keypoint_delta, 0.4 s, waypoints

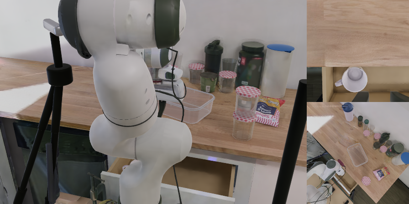R -2 533 964, -3 100 -9, 95 0 -31, 32. Camera 620, 0 43 90, 100 0 0

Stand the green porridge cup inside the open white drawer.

R571455649505501506490500495
